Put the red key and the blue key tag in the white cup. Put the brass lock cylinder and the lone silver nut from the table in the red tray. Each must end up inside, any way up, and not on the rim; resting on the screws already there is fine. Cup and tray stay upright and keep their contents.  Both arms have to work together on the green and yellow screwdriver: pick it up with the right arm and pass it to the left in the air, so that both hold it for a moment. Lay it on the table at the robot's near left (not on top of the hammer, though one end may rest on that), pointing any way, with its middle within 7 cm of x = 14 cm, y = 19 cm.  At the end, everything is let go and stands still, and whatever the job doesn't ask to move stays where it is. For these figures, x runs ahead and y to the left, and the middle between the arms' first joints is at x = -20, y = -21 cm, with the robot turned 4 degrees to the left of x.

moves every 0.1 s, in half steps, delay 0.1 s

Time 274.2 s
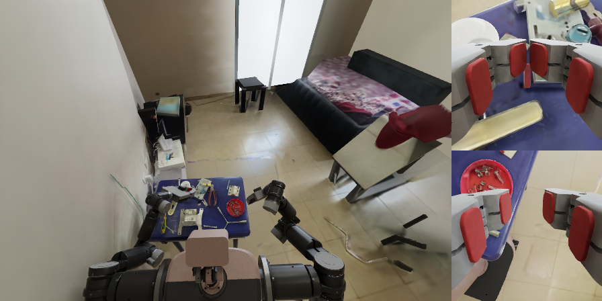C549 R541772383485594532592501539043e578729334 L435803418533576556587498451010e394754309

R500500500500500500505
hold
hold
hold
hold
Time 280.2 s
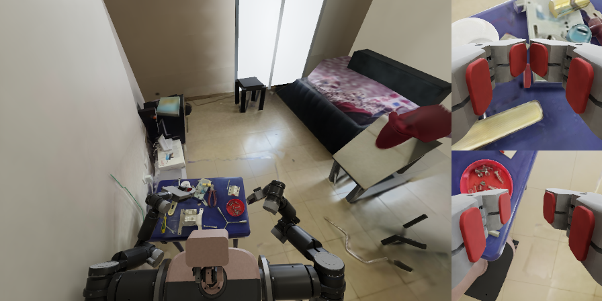C549 R541772383485594532592501539042e578729334 L435803418533576556587498451010e394754309

hold
hold
hold
hold
R500500500500500500505
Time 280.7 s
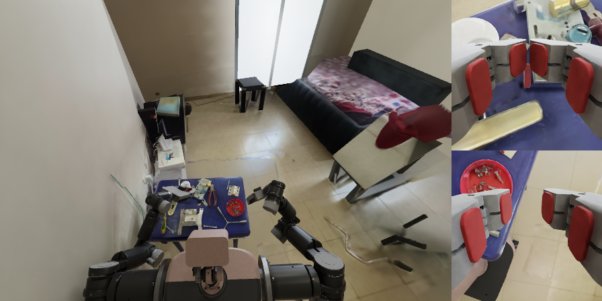C549 R541772383485594532592501539048e578729334 L435803418533576556587498451010e394754309

hold
hold
R500500500500500500505
hold
hold
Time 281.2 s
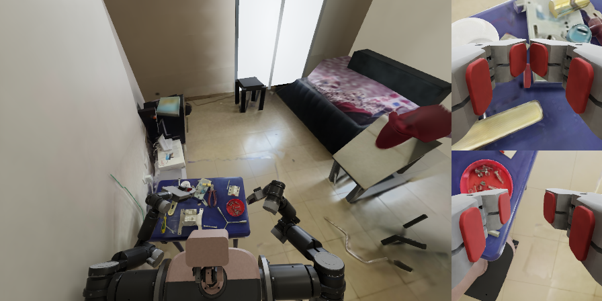C549 R541772383485594532592501539044e578729334 L435803418533576556587498451010e394754309

hold
hold
hold
hold
R500500500500500500505
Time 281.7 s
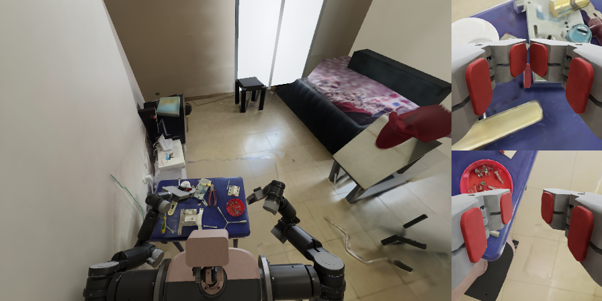C549 R541772383485594532592501539045e578729334 L435803418533576556587498451010e394754309

hold
hold
hold
hold
hold
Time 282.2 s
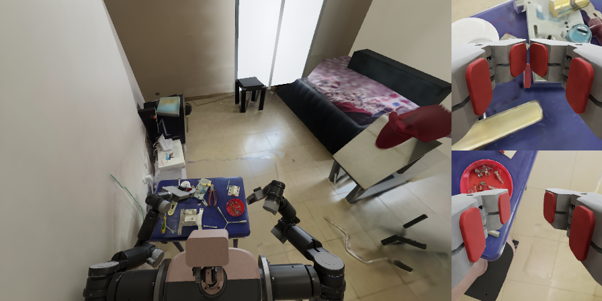C549 R541772383485594532592501539046e578729334 L435803418533576556587498451010e394754309

hold
R500500500500500500505
hold
hold
R500500500500500500505
